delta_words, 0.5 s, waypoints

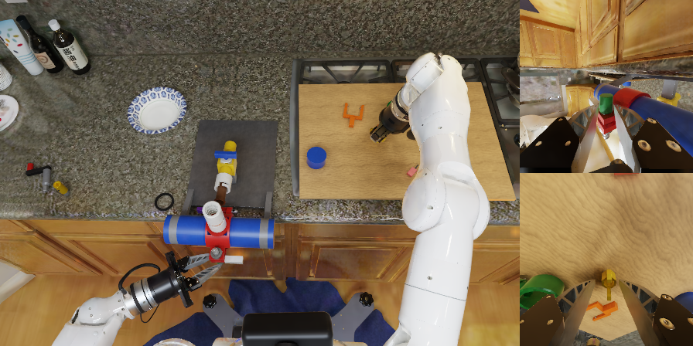R 276 949 641, -18 97 19, -74 0 -68, 37. L -176 983 296, 90 1 43, -43 2 90, 24. Camera 1031, -6 87 49, 100 7 0

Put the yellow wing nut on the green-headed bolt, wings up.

R left 2 down 10 away 1 tipaway 0 close 1 L right 0 tipaway 0 close 24
